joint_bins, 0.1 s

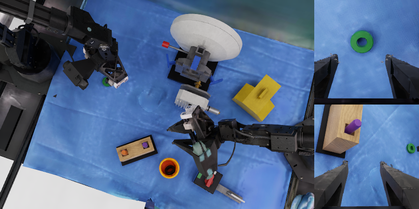R joints 10 0 36 66 5 -109, -105 -16 161, -22 77 -60, 61 59 53, 35. L joints 15 -8 49 -11 56 142, 25 241 60, -17 10 -98, 50 86 0, 54. Camera -185 8 911, 19 6 -98, 31 -95 0

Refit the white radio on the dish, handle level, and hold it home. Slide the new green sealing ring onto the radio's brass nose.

136 128 131 153 105 140 132 128 128 128 128 128 128 197
